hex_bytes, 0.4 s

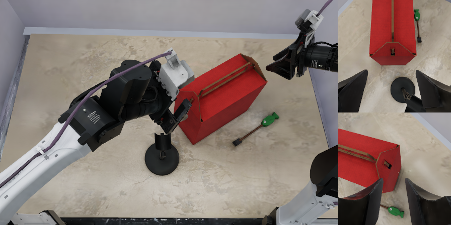R 316 604 437, -75 44 50, 59 9 80, 42. L 33 582 293, 74 48 48, 54 0 -84, 85. Camera 862, 3 91 41, 100 -3 0

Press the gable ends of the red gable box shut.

83686F6DA7F78067FE0008418146E98127EE7EE011
